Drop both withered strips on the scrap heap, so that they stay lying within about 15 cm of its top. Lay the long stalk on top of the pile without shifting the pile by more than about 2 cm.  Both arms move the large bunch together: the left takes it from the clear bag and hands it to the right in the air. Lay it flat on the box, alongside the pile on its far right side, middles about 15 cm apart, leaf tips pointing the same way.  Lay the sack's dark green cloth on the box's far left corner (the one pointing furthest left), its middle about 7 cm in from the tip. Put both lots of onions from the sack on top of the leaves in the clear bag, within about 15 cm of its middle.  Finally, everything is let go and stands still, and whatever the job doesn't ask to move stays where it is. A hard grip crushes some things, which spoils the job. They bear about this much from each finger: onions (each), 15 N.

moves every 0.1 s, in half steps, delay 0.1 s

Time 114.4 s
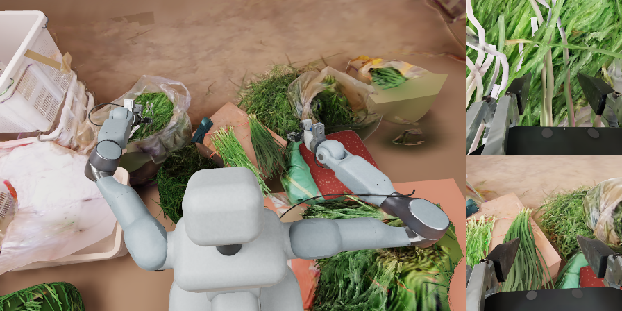C560 R566750435473557577595501532074e633687301 L374789477503583555600500494059e386686355

hold
L502478488
L501456478
L502432470
L505428462
L510430453
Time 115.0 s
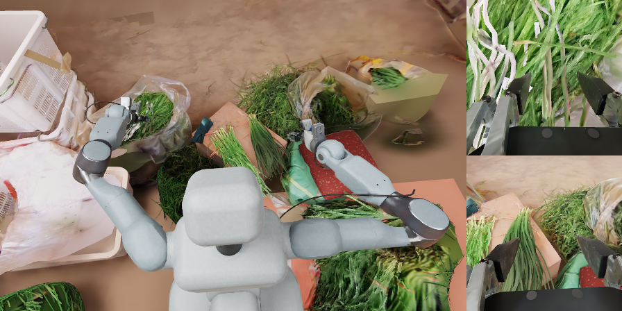C560 R566750435473557577595501532074e633687301 L374779473503583555600501494059e381678348

L511434445
L514438423
L516438407
L517442401
L520446404e459466398
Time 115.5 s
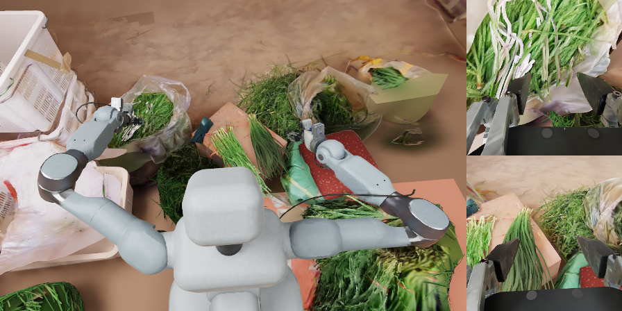C560 R566750435473557577595501532074e633687301 L374762455502583555600501495059e368666329

L520456422e474470420
L516468438
L508486467
L505496491
hold
